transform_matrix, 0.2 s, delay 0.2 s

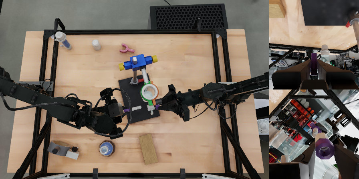R -67 -96 227, -23 97 0, -69 -17 70, 23. L -87 34 223, 19 -72 -67, 97 25 0, 10. Camera -160 -3 949, 21 1 -98, 0 -100 -1
right matrix: -0.682 -0.694 -0.229 -0.067 -0.158 -0.167 0.973 -0.096 -0.714 0.700 0.004 0.227; gripper: 0.023
left matrix: -0.168 0.967 0.191 -0.087 0.647 0.254 -0.719 0.034 -0.744 0.003 -0.668 0.223; gripper: 0.010

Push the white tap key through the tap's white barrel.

right matrix: -0.681 -0.695 -0.229 -0.066 -0.158 -0.166 0.973 -0.096 -0.715 0.699 0.003 0.227; gripper: 0.000
left matrix: -0.159 0.971 0.181 -0.091 0.639 0.241 -0.731 0.026 -0.753 -0.001 -0.658 0.227; gripper: 0.000
